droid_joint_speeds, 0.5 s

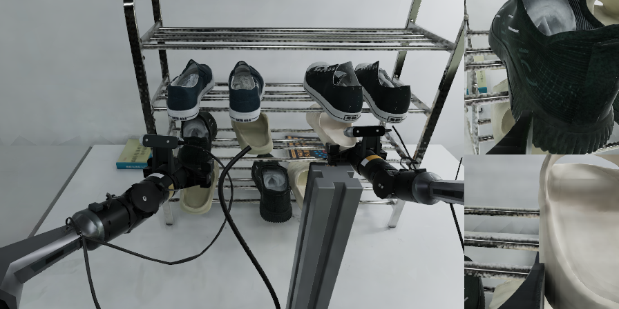R joints 11 88 -49 10 -24 -7, 467 -226 233, 97 11 -21, 11 -99 0, 84. L joints -24 62 -37 -48 -10 37, 336 167 267, 92 -29 -25, -27 -96 10, 93. Camera -242 69 678, 83 0 -56, 1 -100 0

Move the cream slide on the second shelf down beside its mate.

[0.01, -0.10, 0.04, 0.05, 0.06, -0.05, 0.54, -0.09, 0.00, -0.29, 1.77, 0.62, -1.82, 0.00]
